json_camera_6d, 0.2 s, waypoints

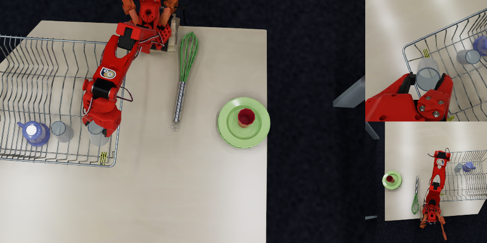R -185 14 1115, -11 53 84, -88 -44 16, 36. Camera 1262, 1 -22 -98
{"arm": {"position": [-0.185, 0.014, 1.115], "rotation": [-0.457, 0.727, -0.513, -0.883, -0.439, 0.164], "gripper": 0.036}}

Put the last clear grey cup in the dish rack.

{"arm": {"position": [-0.210, 0.026, 1.171], "rotation": [-0.528, 0.727, -0.439, -0.843, -0.512, 0.167], "gripper": 0.000}}
